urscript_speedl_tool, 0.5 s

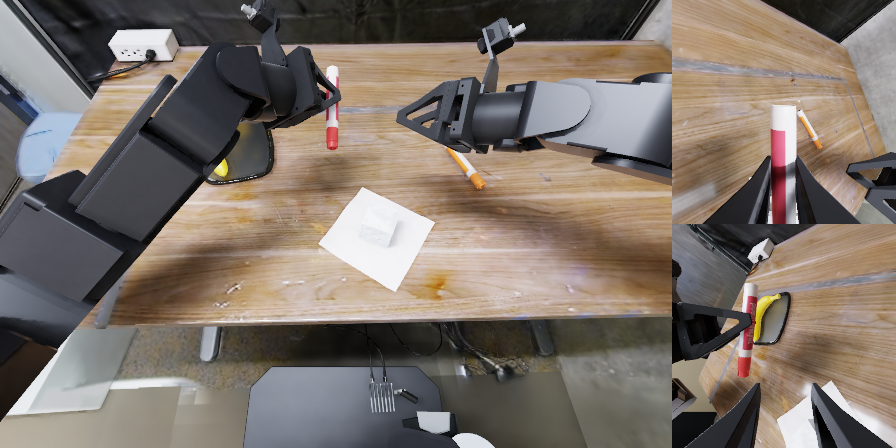R 104 283 326, -74 45 50, 66 64 39, 38. L -9 285 377, 66 51 56, 72 -64 -26, 17. Base. Camera 463, 0 87 50, 100 0 0

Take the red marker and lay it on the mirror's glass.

speedl(in_tool([0.006, 0.095, -0.028, -0.38, -0.32, -0.20]), a=5) # right
rq_move(154) # right
speedl(in_tool([0.023, -0.130, -0.017, 0.51, -0.17, -0.01]), a=5) # left
rq_move(255) # left
set_base([0.000, 0.000, 0.000])
